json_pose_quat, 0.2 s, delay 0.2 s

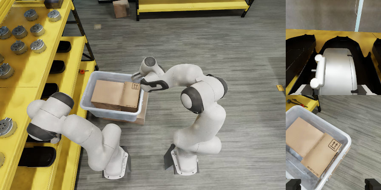R 537 22 241, 31 14 -94, 43 -90 0, 76. L 182 725 77, -12 84 -53, 99 13 -1, 44. Camera -196 50 1261, 49 -2 -87, -5 -100 -1
{"right": {"position": [0.537, 0.022, 0.241], "rotation": [0.037, -0.961, -0.216, -0.167], "gripper": 0.076}, "left": {"position": [0.182, 0.725, 0.077], "rotation": [0.368, -0.580, -0.655, -0.315], "gripper": 0.044}}

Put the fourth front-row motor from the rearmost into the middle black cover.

{"right": {"gripper": 0.078}, "left": {"position": [0.188, 0.737, 0.069], "rotation": [0.368, -0.575, -0.655, -0.323], "gripper": 0.000}}
